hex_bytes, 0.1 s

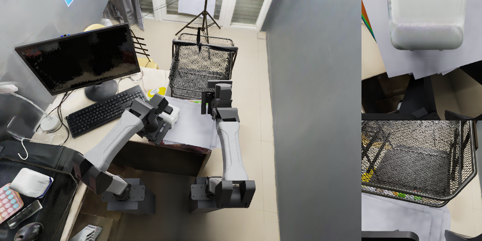R 157 766 458, -1 68 73, 100 0 2, 74. L -127 794 310, 5 99 13, 87 2 -49, 74. Camera 984, 1 89 46, 100 -1 0

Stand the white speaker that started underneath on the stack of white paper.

8008008008008008000007FA7FF7F580380D808003
